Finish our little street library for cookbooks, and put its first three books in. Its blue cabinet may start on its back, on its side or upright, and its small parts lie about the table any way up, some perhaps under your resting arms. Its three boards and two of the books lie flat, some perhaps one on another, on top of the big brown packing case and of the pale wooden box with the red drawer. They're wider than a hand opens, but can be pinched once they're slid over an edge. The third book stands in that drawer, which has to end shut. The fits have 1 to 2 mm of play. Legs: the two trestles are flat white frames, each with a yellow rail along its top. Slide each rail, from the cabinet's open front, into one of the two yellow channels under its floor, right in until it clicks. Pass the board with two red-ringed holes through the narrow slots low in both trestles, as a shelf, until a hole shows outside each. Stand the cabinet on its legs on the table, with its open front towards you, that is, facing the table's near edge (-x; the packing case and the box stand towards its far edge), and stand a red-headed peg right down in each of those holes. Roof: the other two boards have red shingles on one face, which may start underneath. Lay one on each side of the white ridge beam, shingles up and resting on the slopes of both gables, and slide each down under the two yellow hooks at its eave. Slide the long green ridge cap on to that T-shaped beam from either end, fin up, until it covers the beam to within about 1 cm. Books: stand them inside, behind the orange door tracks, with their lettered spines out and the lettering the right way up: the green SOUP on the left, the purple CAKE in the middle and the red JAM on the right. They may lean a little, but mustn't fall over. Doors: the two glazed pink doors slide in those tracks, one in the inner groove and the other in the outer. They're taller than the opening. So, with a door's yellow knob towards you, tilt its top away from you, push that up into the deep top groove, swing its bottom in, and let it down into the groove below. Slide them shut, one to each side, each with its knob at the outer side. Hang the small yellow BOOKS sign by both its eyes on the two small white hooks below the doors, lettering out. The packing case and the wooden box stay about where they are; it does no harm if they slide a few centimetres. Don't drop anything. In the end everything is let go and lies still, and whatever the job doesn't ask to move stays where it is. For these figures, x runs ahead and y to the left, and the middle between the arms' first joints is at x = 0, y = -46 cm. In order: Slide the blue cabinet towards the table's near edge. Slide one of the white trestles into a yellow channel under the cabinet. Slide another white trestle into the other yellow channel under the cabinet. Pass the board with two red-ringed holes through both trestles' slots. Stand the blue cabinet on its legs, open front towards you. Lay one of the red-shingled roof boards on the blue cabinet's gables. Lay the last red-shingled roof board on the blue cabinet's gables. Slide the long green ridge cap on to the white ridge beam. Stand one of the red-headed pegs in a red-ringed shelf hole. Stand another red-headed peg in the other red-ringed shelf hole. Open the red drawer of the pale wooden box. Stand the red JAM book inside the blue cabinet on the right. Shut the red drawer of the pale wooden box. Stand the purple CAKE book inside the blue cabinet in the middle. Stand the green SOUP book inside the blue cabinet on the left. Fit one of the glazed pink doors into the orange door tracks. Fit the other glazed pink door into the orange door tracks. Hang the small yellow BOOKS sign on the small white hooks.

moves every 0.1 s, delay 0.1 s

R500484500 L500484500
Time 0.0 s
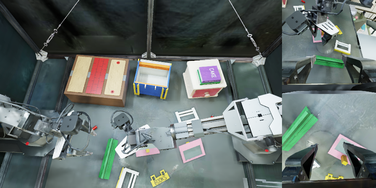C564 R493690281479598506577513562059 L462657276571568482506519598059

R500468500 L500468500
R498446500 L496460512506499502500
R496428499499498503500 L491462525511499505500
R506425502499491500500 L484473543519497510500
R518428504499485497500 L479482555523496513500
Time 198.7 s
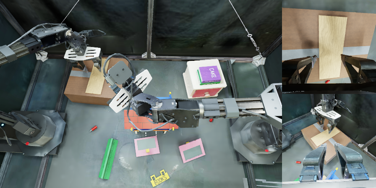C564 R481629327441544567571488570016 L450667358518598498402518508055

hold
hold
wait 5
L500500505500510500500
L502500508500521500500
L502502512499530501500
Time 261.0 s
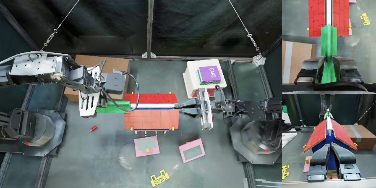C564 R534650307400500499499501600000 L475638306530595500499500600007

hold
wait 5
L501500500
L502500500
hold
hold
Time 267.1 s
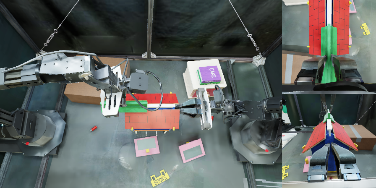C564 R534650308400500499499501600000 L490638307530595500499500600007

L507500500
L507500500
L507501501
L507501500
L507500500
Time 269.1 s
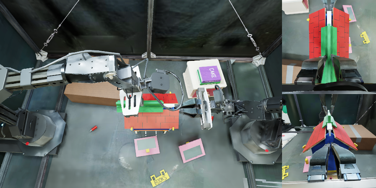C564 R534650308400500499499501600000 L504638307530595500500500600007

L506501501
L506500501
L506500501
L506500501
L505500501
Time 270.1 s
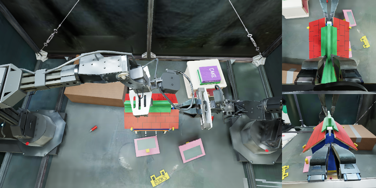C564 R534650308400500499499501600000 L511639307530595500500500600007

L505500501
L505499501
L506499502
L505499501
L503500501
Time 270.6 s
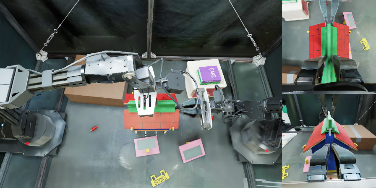C564 R534650308400500499499501600000 L514639307530595500500500600007

hold
hold
L498500501
L498499501
L498500501
L498500501
L498500501
L498500501
L498500501
L498500501
L498500501
L498500501
L498500501
L498500501
L498500501
L498500501
L498500501
L498500501
hold
L498500501
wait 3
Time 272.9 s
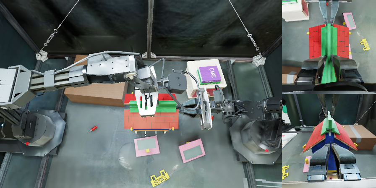C564 R534650308400500499499501600000 L514639307530595500500500600007

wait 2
L500499500500499499514
L500500500500499499514
L501499500500500499511
L501498499
L501498499
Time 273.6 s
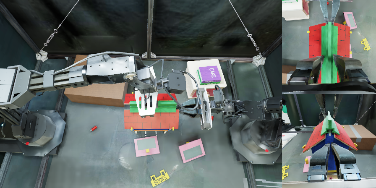C564 R534650308400500499499501600000 L514639307530595500499500600019

L501498499
L501497499
L501497499
L501497499
L501497499
L501497499
L501497499
L501498500
L501498500
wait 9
R514500500 L497490500
R527500501 L494481500
R528510505504502495514 L492474500
R522518508507503490506 L490472500
R510532507513503482505 L493482500
R502541510517504477500 L496492501
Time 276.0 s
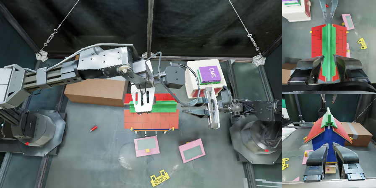C564 R541652309400507500500494600006 L512630307531595500499500600019

R501547511520503473506
R501545510520502472505
R504541511520500471507
R508539510520499471505
R514535509520497470507
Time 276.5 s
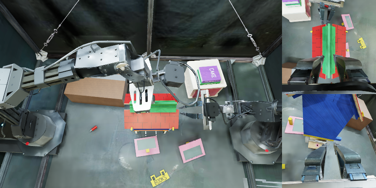C564 R544674314414550512491461592014 L511629307531595500499500600019

R517532508518497470505
R521527506517495470507
R525525505516494469505
R528520503515492469507
R531516502514490468505
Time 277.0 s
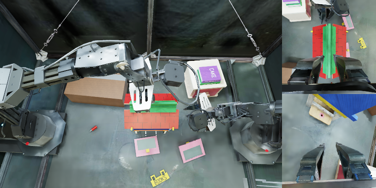C564 R555687317445580523460450577025 L511629307531595500499500600019

R534511499511490468505
R537508497510490468500
R539502495508489468500
R539497494507488468500
R536491494506488471500
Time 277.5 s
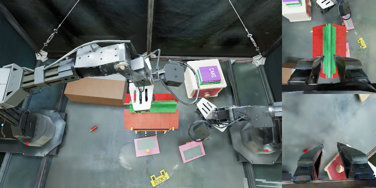C564 R570690316481594529428466561030 L511629307531595500499500600019

R531486493505489473500
R524483494503490478500
R520483494502492482500
R515489496501495488500
R511494497501497491500
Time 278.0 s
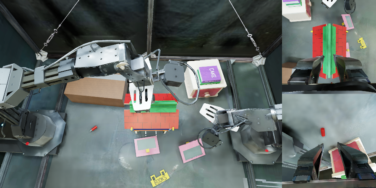C564 R582685313510594533413492548030 L511629307531595500499500600019

R509500499500498494500
R509504499500498494500
R506504500500499496500
R505503500
R505503499
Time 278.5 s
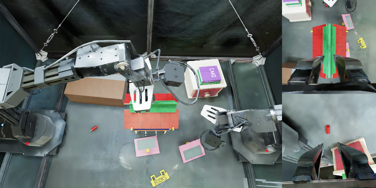C564 R585684313515593533411498546030 L511629307531595500499500600019

R505502500
R505503499
R504502500
R505503500
R504502500
R505503500
R505503500
R504502500
R505502500
R505503500
R505502500
R504502500
R504502500
R505502500
R505502500
R505503500
R504502500
R505502500
R505502500
R505503500
R505503500
R505502500
R504505500
R504508500
R504510500
R505510501
R505510501
R504510501
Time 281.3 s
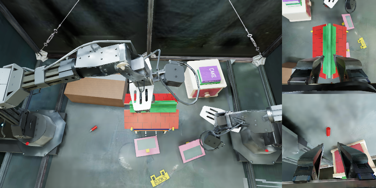C564 R584687312515593533411499545030 L511629307531595500499500600019

R504507501
R505504501
R505502501
R505502501
R505502501
R505502501
R505502501
R505502501
R505502501
R505502501
R505502501
R505502501
R504502500
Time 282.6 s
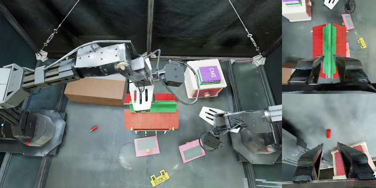C564 R585689312516593533411499545030 L511629307531595500499500600019

R503501501
hold
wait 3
R501503500
R501506500
R500508500
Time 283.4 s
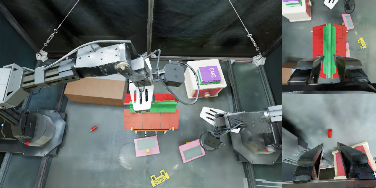C564 R586689313517593533411500545030 L511629307531595500499500600019

R499509500
R499509500
R500509500
R499506500
R499506500
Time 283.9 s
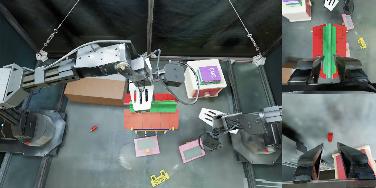C564 R586693312517593533411500545030 L511629307531595500499500600019

R500507500
R500508500
R499508500
R499508500
R500508500
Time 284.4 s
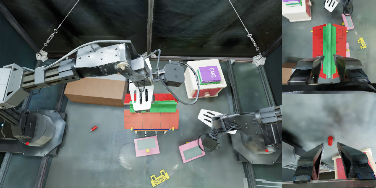C564 R586696312517593533411500545030 L511629307531595500499500600019

R500507500
R500508500
R500508500
R500506500
R500500500
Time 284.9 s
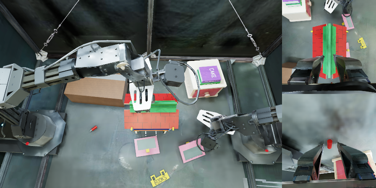C564 R585698313516593534411499545029 L511629307531595500499500600019

R500500500500500500500
R501500500
R500498499
R500498499
R499499499
R498499499
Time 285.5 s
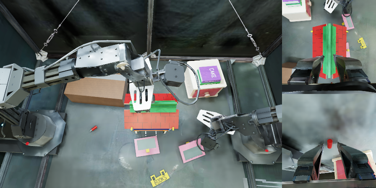C564 R585698313517592534411499545030 L511629307531595500499500600019

hold
R500499500500500500471
R500499500500500500471
R499499499500500501484
R499499499500500501491
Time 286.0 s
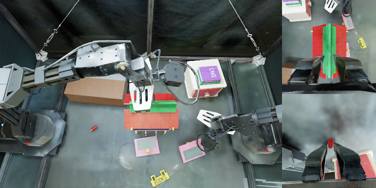C564 R586698313517592534411500545011 L511629307531595500499500600019

R498499499500500501491
R498499499500500501491
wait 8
R499487500
R499474500
R488477503500504509491
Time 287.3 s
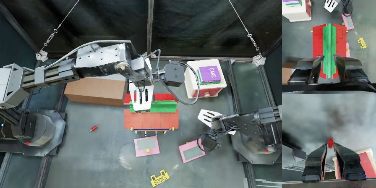C564 R586695313517592534411499546011 L511629307531595500499500600019

R476485506500508517491
R464494509499512525491
R457498512498515531491
R454498511496516533491
R456498509494515533491
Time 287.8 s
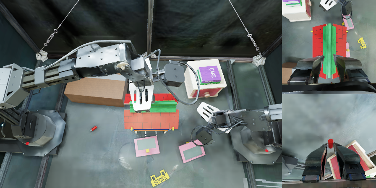C564 R572691316488594533427470561011 L511629307531595500499500600019

R459496506492514532491
R459494503489513532491
R461492498486512531491
R463491495483511530491
R466490491480509528491
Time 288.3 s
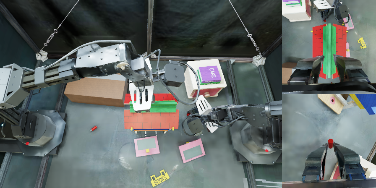C564 R556689316454585525457454578011 L511629307531595500499500600019

R468489489478509528491
R473488485475507526491
R475487483474504525491
R480488483474503524491
R483488483474503523491
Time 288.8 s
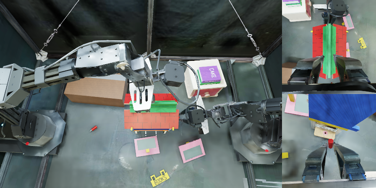C564 R543684309424565505484473595011 L511629307531595500499500600019

R490493489476505521491
R494498496478507520491
R502507506485509514491
R508514514492510509491
R507512513497508505491
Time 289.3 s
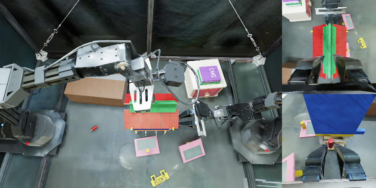C564 R539683305409541495495500600011 L511629307531595500499500600019

R504507509500505503491
R499501504
R496498500501500502491
R497498498
R498498499
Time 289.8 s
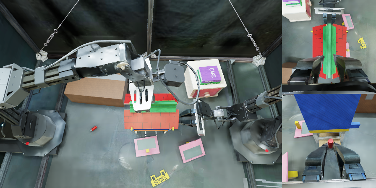C564 R540686307407538500500501600011 L511629307531595500499500600019

R498498500
R498498501
R498498501
R498498501
R498498501
R498498501
R498499501
R498498501
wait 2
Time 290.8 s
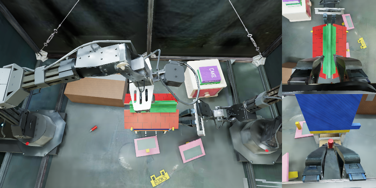C564 R540685307407537500500501600011 L511629307531595500499500600019

R496501500
R493503500
R492504499
R492504500501500499491
R493503500
R493504501
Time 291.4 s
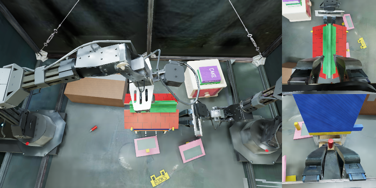C564 R537687307407538500500500600011 L511629307531595500499500600019

R493504501
R494503501
R497502500
hold
hold
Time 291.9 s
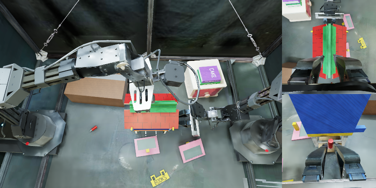C564 R535688307408538500500500600011 L511629307531595500499500600019

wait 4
R496500500
R493500499500499500491
R493500499
R496501500
hold
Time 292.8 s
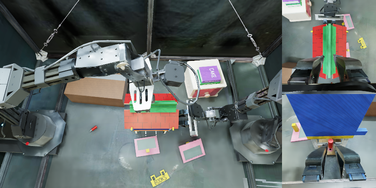C564 R533688307407538499499499600011 L511629307531595500499500600019

hold
hold
hold
hold
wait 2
R501500500
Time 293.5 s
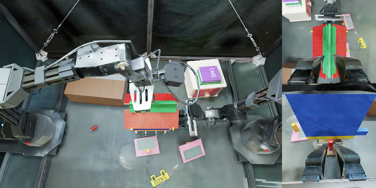C564 R533688307408538499499499600011 L511629307531595500499500600019

R502500501
R502501501
R502501501
R502500501
R502501501
R502500502
R502500501
R502500502
R502500502
R502500502
R502500502
R502500501
R502500501
R502500502
R502500502
R502500502
R502500502
R502500502
R502500502
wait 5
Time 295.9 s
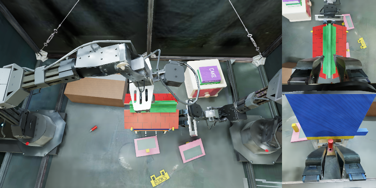C564 R533688307408538499499500600011 L511629307531595500499500600019

hold
hold
hold
R501500500499500499491
R501500500
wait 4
R500501500
hold
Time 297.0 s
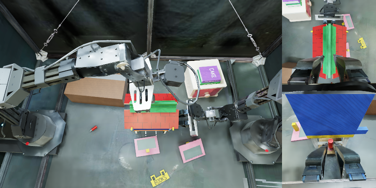C564 R533688308408538499499500600011 L511629307531595500499500600019

hold
R500502500
R500503500
R500504500
R500504500
R500503500
R499503501
R500504500
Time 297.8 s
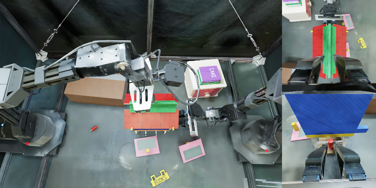C564 R533689307408538499499501600011 L511629307531595500499500600019

R500505500
R500504500
R499502501
R499502501
R499504500
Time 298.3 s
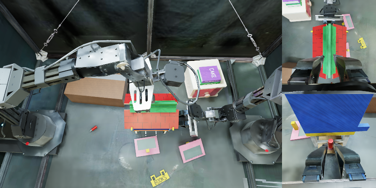C564 R533690307408539499499501600011 L511629307531595500499500600019

R499506500
R499506501
R498505501
R498504501
R498502501
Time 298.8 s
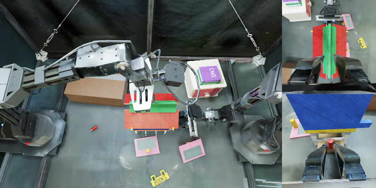C564 R534692307408539499499502600011 L511629307531595500499500600019

R498502501
R498501501
R498501501
R498502501
R498501501
R498501501
R498502501
R498501501
R498502501
R498501501
R498501501
R498502501
R498502501
R498501501
R498501501
R498502501
R498501501
R498501501
R498501501
R498502501
R498502501
R498501501
R500500500
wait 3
R499500500500500500514
R499500500500500500512
R500500500500500500509
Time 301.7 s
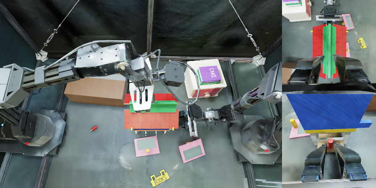C564 R534692307408539499499501600021 L511629307531595500499500600019

hold
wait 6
R513495501 L493488497500500498500
R527489501 L485475494501500495500
R534481506501502501500 L468459492501500492505
R535476507502503503500 L456452490500499491505
